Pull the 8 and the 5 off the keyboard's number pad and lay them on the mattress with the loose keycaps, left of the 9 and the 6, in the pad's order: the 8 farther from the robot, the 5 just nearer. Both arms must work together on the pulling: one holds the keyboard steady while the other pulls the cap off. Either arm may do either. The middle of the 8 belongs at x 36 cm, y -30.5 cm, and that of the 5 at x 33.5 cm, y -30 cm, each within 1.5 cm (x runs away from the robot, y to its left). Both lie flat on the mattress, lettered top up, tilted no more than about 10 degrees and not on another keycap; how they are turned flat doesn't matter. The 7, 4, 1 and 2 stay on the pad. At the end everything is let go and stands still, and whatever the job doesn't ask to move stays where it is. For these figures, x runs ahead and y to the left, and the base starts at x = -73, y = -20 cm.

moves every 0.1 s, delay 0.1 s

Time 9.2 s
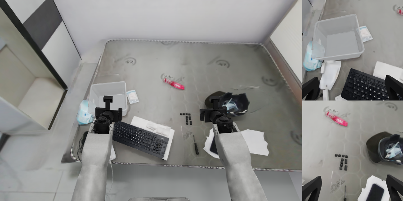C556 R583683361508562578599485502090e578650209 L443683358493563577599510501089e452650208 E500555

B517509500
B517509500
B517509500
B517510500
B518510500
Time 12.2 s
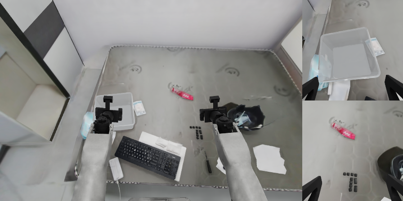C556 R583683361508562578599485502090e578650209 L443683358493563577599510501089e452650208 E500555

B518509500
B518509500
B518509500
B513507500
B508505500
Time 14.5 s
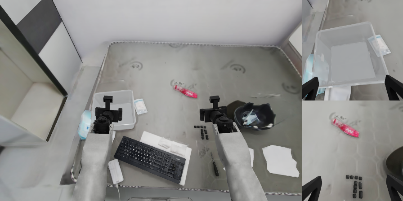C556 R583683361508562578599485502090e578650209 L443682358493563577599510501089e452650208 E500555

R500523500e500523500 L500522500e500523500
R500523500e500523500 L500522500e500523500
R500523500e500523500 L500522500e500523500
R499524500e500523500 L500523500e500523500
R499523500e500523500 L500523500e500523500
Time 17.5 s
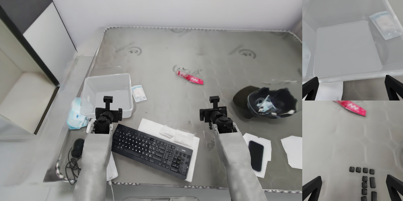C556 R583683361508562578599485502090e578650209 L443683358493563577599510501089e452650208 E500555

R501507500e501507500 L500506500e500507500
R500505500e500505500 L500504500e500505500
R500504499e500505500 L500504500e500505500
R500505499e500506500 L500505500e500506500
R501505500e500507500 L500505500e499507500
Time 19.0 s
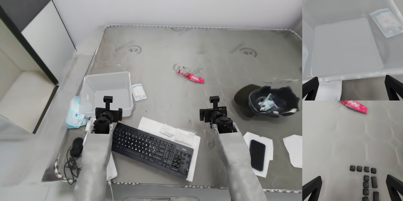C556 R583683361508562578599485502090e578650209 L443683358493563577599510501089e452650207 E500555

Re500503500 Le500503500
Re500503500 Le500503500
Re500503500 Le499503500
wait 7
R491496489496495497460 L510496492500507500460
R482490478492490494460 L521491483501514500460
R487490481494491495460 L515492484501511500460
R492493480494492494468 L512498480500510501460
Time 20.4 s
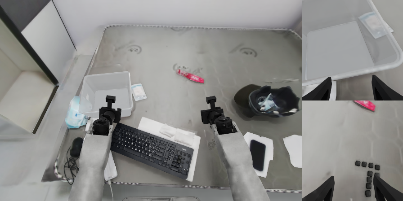C556 R576680355503566575597481513038e583649207 L449679354503562578599510488038e446649204 E500555

R487494475492490493484 L520496479501514500462
R486494480494491495500 L517494483501512500479
R488495480494492495500 L513498482500511501500
R487496475491491493500 L520497479501514500500
R484497478493493496500e430509487 L518497483501512500500
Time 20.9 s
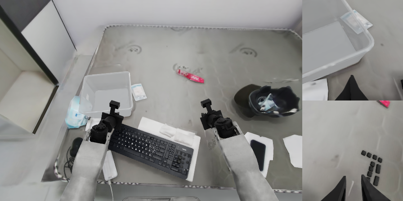C556 R572676346500574567591472531021e586648203 L459676346521561577594509467000e436646197 E500555

R475499473491491496500e429507487 L514501481500511501500
R470498465488488494500e444503485 L521500479501514500500
R477498470490491495500e460502488 L518499483501511500500
R479499469490490494500e478500487 L515503482500511500500
R478499470491489494500 L522502479501514500500
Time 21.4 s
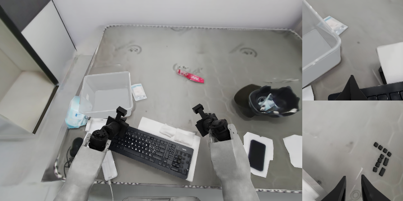C556 R563676334497584555583471548021e569650198 L468675338535560572586510449000e426643192 E500555

R484500480494492496500 L518502482501512500500
R488501480494492495500e501501492 L515504482501511501500
R488501475493491493500e501500492 L521504479501514500500
R484501480494492496500 L518503482500512500500
R481503479494491496500 L515505482501511501500
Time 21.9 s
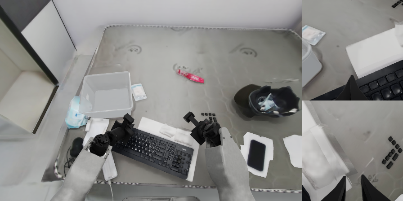C556 R551675322495590543570473566021e569649194 L479676327552559561571509430000e418639191 E500555

R487504475492490493500e500501493 L520505480502514501500
R492503481494492494500e486500492 L517505483501512500500
R483503481495492496500 L516506484501511500500
R476506474492490495500 L519505483502513500500
R485505480494492496500e484500491 L517506484500511501500
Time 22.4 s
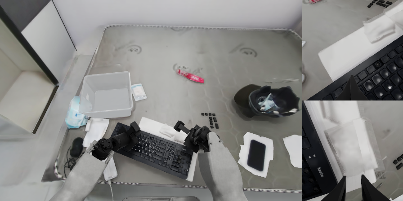C556 R543677310499595530556476579021e567648191 L490678318565557550555511417000e412637191 E500555

R492506484495493495500e473499489 L515507487501510501500
R487506481494493495500e469498488 L515506489502511500500
R476507477492491498500 L516507487501512500500
R487505487496495499500 L508505493500506501500
R496505492498497498500 L506504497501505501500
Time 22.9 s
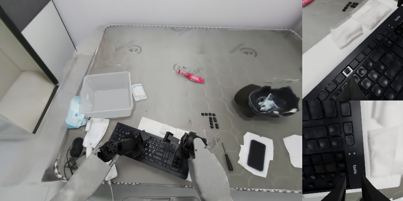C556 R537679302501598521543481588021e562648188 L497680311573557539540511409000e409636194 E500555

R497505492497496497500 L508505494501506500500
R496505493498497498500e512503502 L505504497501504500500e498501504
R496505494498497498500 L504504497500503500500
R499505495498497497500 L505504497501504501500
R498504496498497498500 L506504496501504501500
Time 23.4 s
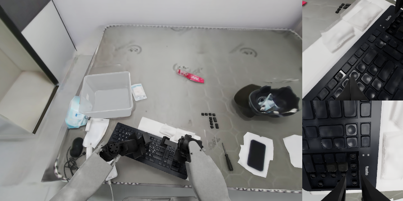C556 R536680298505598518539482591021e564648187 L500681309575557534533512407000e409636196 E500555

R495504495498497499500 L505504497501503500500
R496505495498497498500 L504504497500503500500
R498504497e510503503 L502504498e499501503
R498504497 L503503498501503500500
R501503499500499499500 L502503498
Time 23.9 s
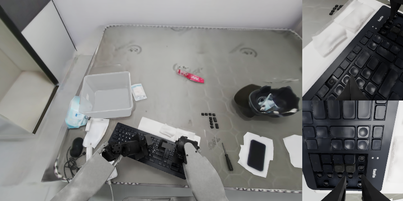C556 R533681296506599515534484593021e566648188 L503682308577556531529513405000e409636197 E500555

R500503499 L501504499
R500502500 L500503500
R500502500 L500502500
R500502500
R500502500
R500502500
R500502500
R500502500
R500502500
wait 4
R502507498497500501500 L503512498499501500500
R503511496495500501500 L507520496498503500500
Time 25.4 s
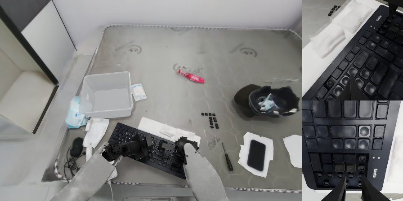C556 R533682295506599514534485593021e566648188 L503683307577556530527513405000e409636197 E500555

R505512496494500501500e485501498 L507523496498502500500
R503508498497501501500e484500497 L505513499
R496506498 L500509498
R496508497 L497509497
R501509499 L496512495
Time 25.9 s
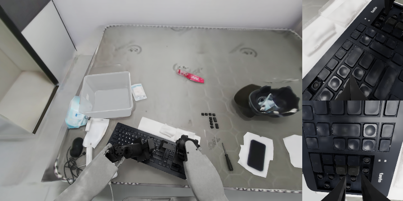C556 R534685295505599509533490594021e563648188 L505689306578556527525512404000e410637198 E500555

R501506499 L497509497
R501505499 L497509496
R501505499 L497509496
R502505499 L496510495
R502505499 L495512494
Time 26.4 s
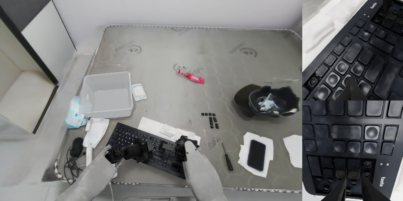C556 R534687295504600509533490594021e563648188 L504691305579555528525513404000e410637197 E500555

R501505499 L495512494
R501504499 L495511495
R501503499 L496511495
R501503499 L496511495
R501503499 L496511495
R501503499 L496511495
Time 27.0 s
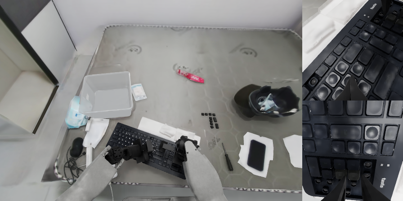C556 R534687295505600509534490594021e563648188 L504691305579554529526514404000e410636197 E500555

R500502499 L496510495
L496509496
L496510496
L497509496
L497509496
L497509496
L497509496
L497509496
L497509496
L497509496
L497509496
R501504500 L497509496
R502505501 L497509496
R502508501 L497509496
R502509501 L497509496
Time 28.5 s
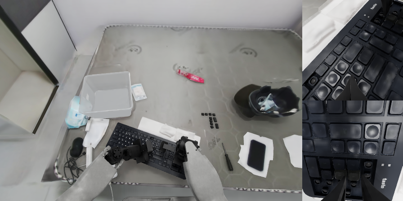C556 R535688295504599509534490593021e563648187 L504691305579554529526513404000e410636197 E500555

R501507500499499500495 L497509496
R501505500499499500495 L497509496
R501505500 L497509496
R502504500 L497509496
R502504500 L497508497
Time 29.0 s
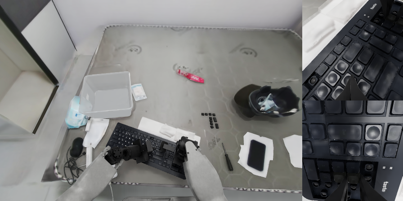C556 R535689295504600509534491594016e563648188 L504691305579554529526513404000e410636197 E500555

R501504500 L498508497
R502504499 L497509497
R502505499 L497509497
R502505500 L498508497
R502504500 L498508497
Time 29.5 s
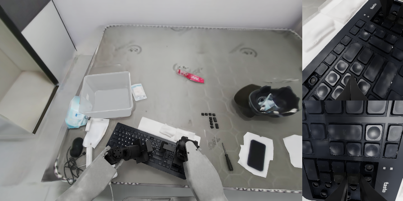C556 R535690295503600508534491594016e563648188 L504691305579554529526513404000e410636196 E500555

R502504500 L498509497
R502504500 L498509497
R501504500 L498508497
R501503499 L498508497
R501503500 L498508497
R501503500 L498508497
R501503499 L498508498
R501503500 L499508497
R501503500 L499508497
R501502500 L499508498
R501502500 L499508498
R501502499 L500507498
R501502499 L500507498
R501502500 L500508498
R501502500500501499484 L500507498
R501502499500501499484 L500507498
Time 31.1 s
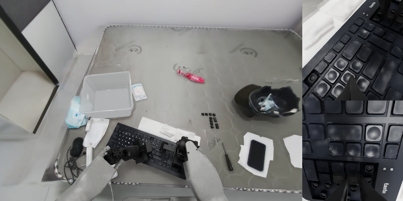C556 R535690295503600508534491594016e564648188 L503691304579555528525513404000e410636196 E500555

R501502500500500499486 L500507498
R500502500500500500486 L500508498
R500502500501500500486 L500508498
R500499499 L500507498
R500496499 L501507498
R500493498 L501507499
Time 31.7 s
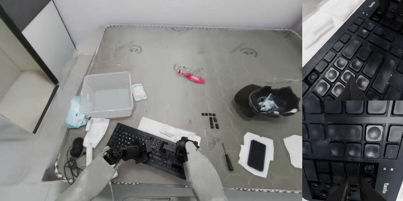C556 R535690295504600509534491594016e564648187 L503691304579555528525513404000e409636196 E500555

R499490498 L501508498
R498484497 L500508498
R498485497e505502502 L500508499e501502501
R498489500 L499508499
R498496501 L499508499
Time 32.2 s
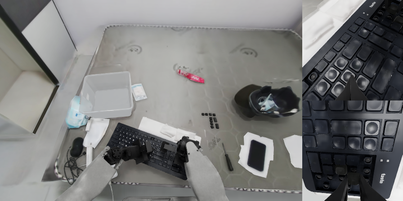C556 R537686294506599508534490594016e564648187 L503691304579554527525512404000e410636196 E500555

R495497500 L499508499
R494497500 L499508499
R494497500 L499507499
R496498501 L499508499
R498498501 L499508499
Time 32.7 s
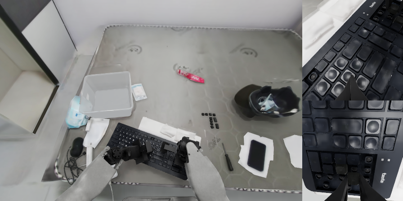C556 R536686294505599508534490594016e565648187 L503691304579554528525512404000e410636196 E500555

L499508499
L499507499
L499508499
L499508499
L499508499
L499508499
L499508499
L499508499
L499508499
R508495510502500499490 L499508499
R516488521504500498490 L500507499
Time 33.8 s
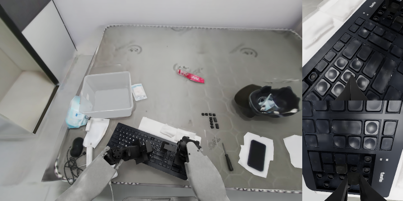C556 R536685294505599509534490594016e564648188 L503691304579554528525512404000e409636196 E500555

R522483528505500498490e481503512 L499507499
R527487531506500497490e481503513 L499508499
R521492530506500498490 L499508499
R517495527505499499490 L499508499
R526498531504500498490 L500508499
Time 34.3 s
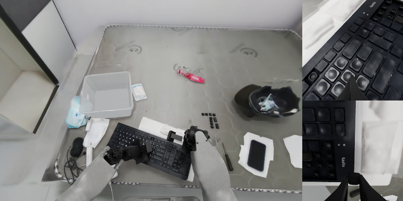C556 R545678308506598518533481592016e562649196 L503691304579554528525512404000e409636196 E500555

R529501532503500497490 L499507499
R527502531502500498490 L500508499
R526501531 L499508499
R527501531 L499508499
R527501532 L500507500
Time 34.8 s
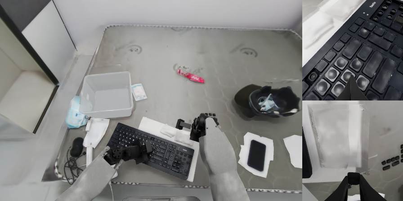C556 R557678323508598521534478592016e566650208 L503691304579554528525512404000e409636196 E500555

R526501532 L500507499
R527502532 L499508499
R527501531 L499508499
R527501531 L500508499
R527501531 L499508499
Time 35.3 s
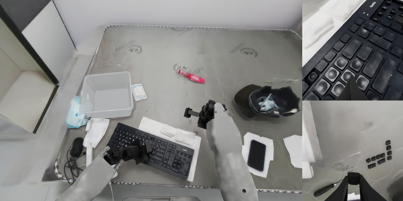C556 R568678338508598521533478592016e570649222 L503691304579554528525512404000e409636196 E500555

R527501531 L499508499
R527501531497500500490 L500507499
R527501531495500501490 L499508499
R528500533495501502490 L499508499
R528503532496501502490 L500507499
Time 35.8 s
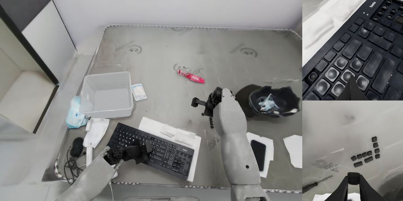C556 R579678353506599516534483593016e574646238 L503691304579554528525512404000e409636196 E500555

R527509530495500502490 L499508499
R525512528494500502490 L500508499
R521521522494500502490 L499508499
R517528517495501502490e512490523 L499508499
R514533512495501502490e512491520 L500508499
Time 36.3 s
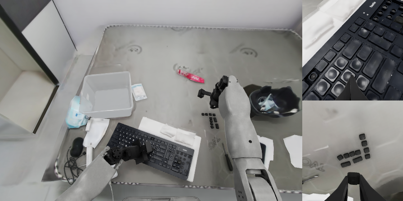C556 R588685366500600507535493594016e578640254 L503691304579554527525512404000e409636196 E500555

R513538504495500500490 L499508499
R509539502497500500490 L499507500
R504537500 L500507499
R501525499 L500508499
R500520498 L500508499
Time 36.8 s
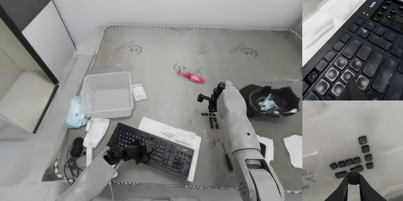C556 R591702366500600501535499594016e579638258 L503691304579554527525512404000e409636196 E500555

R501519500 L499508499
R502520499 L499507500
R501518498e504500503 L500507500
R501514499e505500503 L500508499
R504511500 L500508499
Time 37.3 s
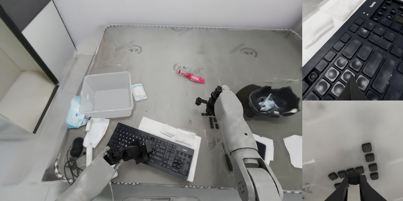C556 R589709366499600502534499594016e579638259 L503691304579554527525512404000e409636196 E500555

R506510500 L500507500
R505510500 L499507500
R505510499 L500508499
R504510499 L500508499
R503507500 L500507499
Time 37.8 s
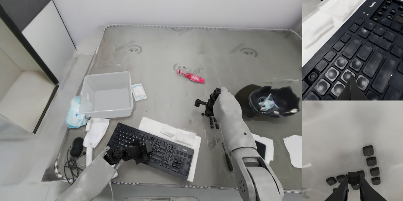C556 R590713366500600502535498594016e579637260 L503691304579554527525512404000e409636196 E500555

R503504500 L500507499
R502502501 L500508499
R502502501 L500508500
R503503500 L500507500
R503503499 L500507499
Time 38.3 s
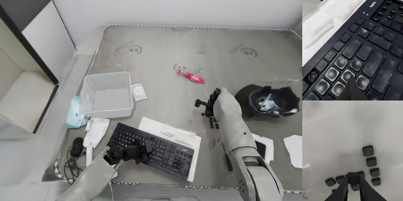C556 R590713366500600502535498594016e579637260 L503691304579554527525512404000e409636196 E500555

R502503499 L500508499
R501503499 L500508500
R501503500 L500507500
R501502500 L500507499
L500507499
L500508499
L500508500
L500507500
L500507499
L500507499
L500508500
L500508499
L500507499
R501510501499500500490 L500507500
R502517501 L500508500
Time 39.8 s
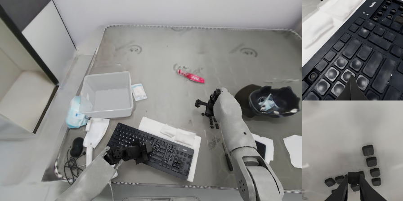C556 R591714366500600501535499594016e579637260 L503691304579555527525512404000e409636196 E500555

R502517502 L500508499
R500514502 L500507500
R499511502 L500508499
R498509501 L500508499
R498509501 L500508499
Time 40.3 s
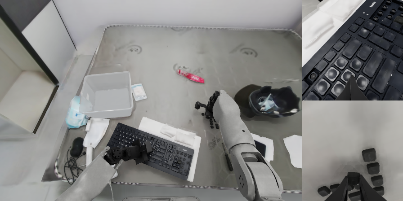C556 R592720367500600501535499594016e579635263 L503691304579555527525512404000e409636196 E500555

R498509500 L500507500
R498508501 L500507500
R498506501 L500507499
R498505501 L500508499
R498504501500500501514 L500507500
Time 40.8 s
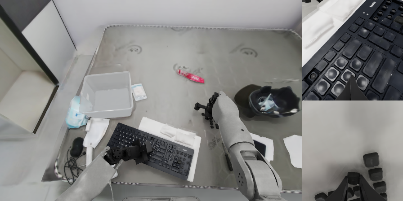C556 R592723367500600501535499594016e578635264 L503691304579555527525512404000e409636196 E500555

R498503501500500501507 L500507500
R498502501500500500505 L500507500
R498502500 L500507499
R498502500 L500508499
R499502500 L500508500
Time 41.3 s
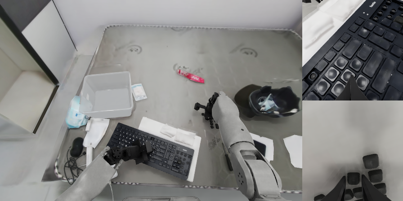C556 R592724367499600501535500594022e578635265 L503691304579555527525512404000e409636196 E500555

L500507500
L500507500
L500507500
L500508499
L500507499
L500507500
L500507500
L500508500
L500508499
L500507500
L500507500
L500507500
L500508499
L500508500
R500499500e500498500 L500507500e502500501
R500495500e500495500 L500507499e503497501
R500493500e500493500 L500507500e503495502
R500491500e500490500 L499507500e504493502
R500490500e500489501 L499507500e505492502
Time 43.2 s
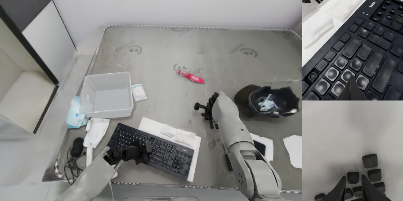C556 R592723367499600501535499594022e578634265 L503692304580554527524513404000e410636197 E500555

R500488500e500488500 L499507500e505491502
R500490500e500488501 L499507500e505491502
R499488500e500487501 L499507500e505491502
R499490499e500488500 L499507500e506491501
R500491500e500490501 L499507500e505493501
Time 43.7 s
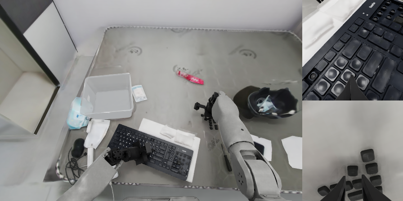C556 R592723367500600501535499594022e578635265 L503696304580554527525512404000e410637197 E500555

R500495500e500493501 L499507500e504496501
R500497499e500494501 L499507500e503497501
R500498499e500496500 L499507500e503498501
Re500498500 L499507500e502499501
Re500498500 L499507500e502500501
